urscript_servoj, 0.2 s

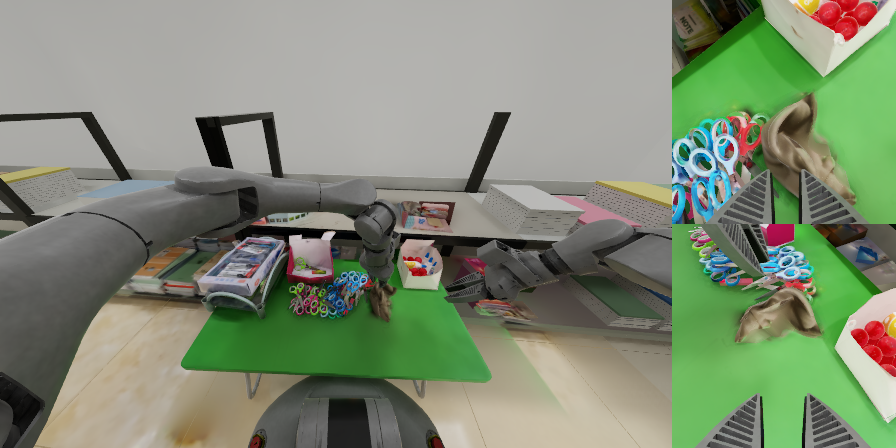R joints -80 -71 32 -114 25 -39 68, 421 -329 159, 29 50 -82, 86 -50 0, 33. L joints -37 12 98 -87 -135 49 55, 498 -121 123, 28 -17 -94, -68 -73 -8, 21. Base. Camera 42 25 658, 84 1 -54, 0 -100 0
servoj([-1.4017, -1.2313, 0.5573, -1.9898, 0.4361, -0.6743, 1.1838]) # right
rq_move(184) # right
servoj([-0.6478, 0.2069, 1.7185, -1.5173, -2.3523, 0.8526, 0.9516]) # left
rq_move(211) # left
set_base([0.000, 0.000, 0.0000])

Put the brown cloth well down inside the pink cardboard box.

rq_move(182) # right
servoj([-0.7066, 0.1626, 1.8112, -1.5755, -2.5638, 0.6175, 1.0895]) # left
rq_move(208) # left
set_base([0.000, 0.000, 0.0002])
